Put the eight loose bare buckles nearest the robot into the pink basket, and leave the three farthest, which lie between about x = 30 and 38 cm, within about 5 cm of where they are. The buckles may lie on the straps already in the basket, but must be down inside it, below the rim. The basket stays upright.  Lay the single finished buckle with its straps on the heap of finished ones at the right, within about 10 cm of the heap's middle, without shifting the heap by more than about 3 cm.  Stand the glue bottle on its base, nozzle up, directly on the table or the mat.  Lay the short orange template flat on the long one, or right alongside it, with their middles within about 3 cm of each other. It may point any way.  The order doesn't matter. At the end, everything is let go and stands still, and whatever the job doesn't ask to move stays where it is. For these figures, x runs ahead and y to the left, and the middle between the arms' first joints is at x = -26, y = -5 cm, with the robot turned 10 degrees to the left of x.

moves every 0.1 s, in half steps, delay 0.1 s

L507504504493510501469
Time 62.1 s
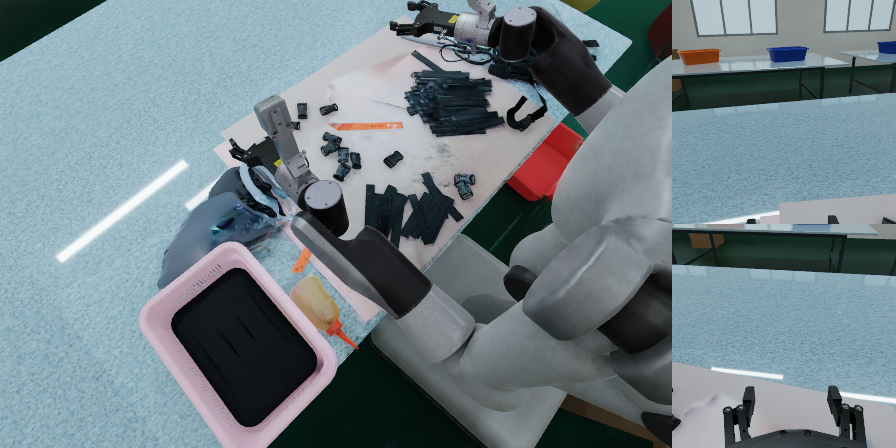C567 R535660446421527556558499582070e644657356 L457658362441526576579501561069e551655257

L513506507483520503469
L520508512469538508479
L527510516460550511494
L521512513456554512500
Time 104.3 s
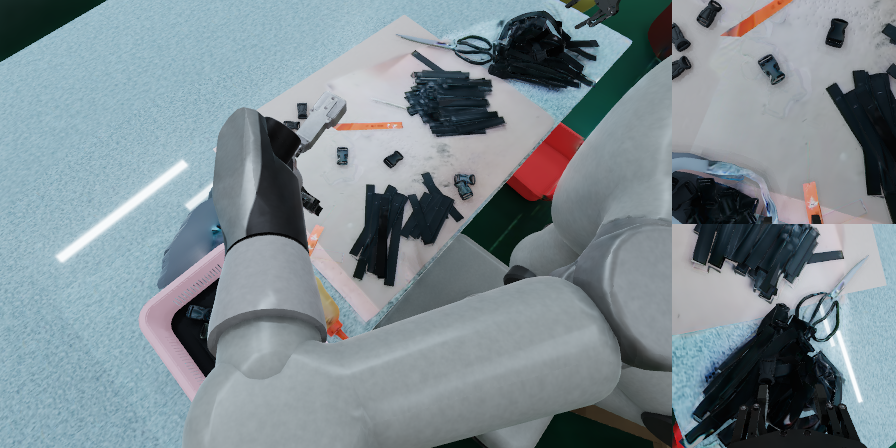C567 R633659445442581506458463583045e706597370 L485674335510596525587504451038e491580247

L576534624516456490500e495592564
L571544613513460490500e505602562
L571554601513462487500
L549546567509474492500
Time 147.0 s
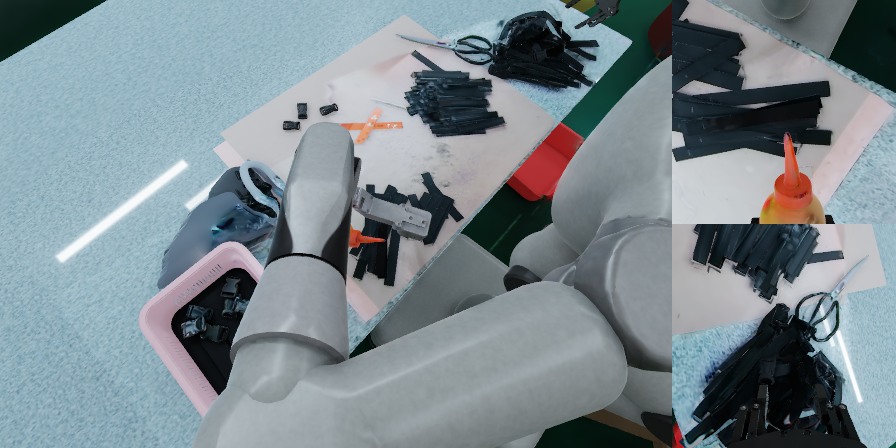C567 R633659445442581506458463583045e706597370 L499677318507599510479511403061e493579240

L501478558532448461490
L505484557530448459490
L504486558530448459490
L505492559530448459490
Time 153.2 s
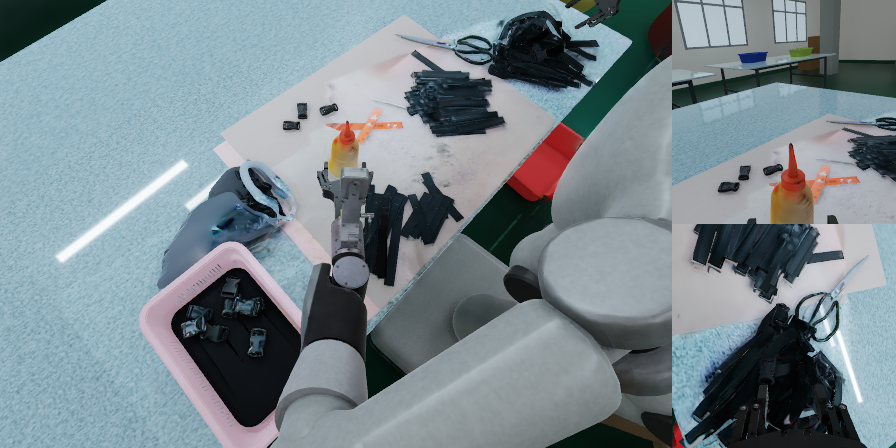C567 R633659445442581506458463583045e706597370 L504670351498521598600504501068e499601231

hold
hold
hold
hold
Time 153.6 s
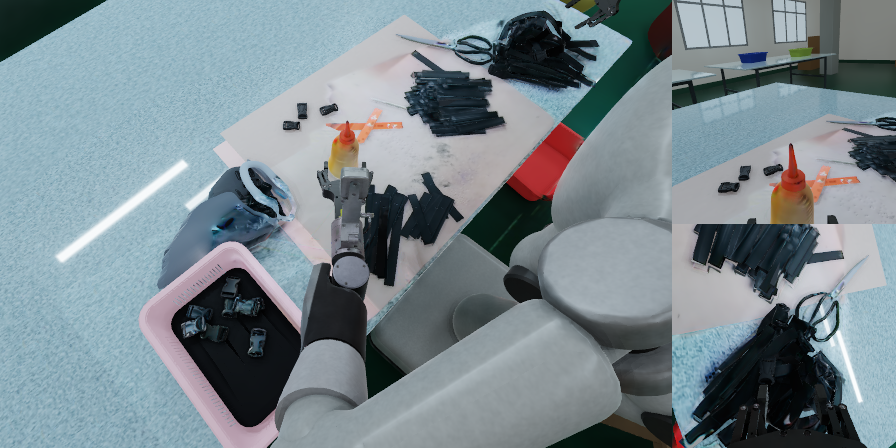C567 R633659445442581506458463583045e706597370 L504670351498521598600504501068e499601231

hold
hold
hold
hold
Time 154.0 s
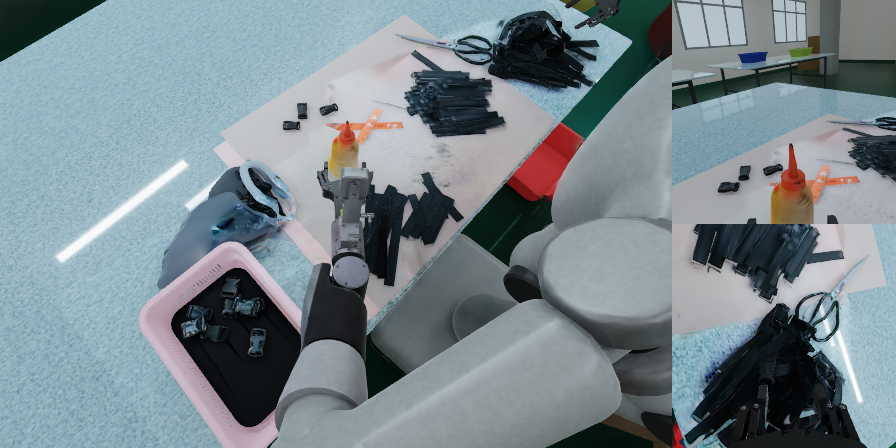C567 R633659445442581506458463583045e706597370 L504670351498521598600504501068e499601231

done
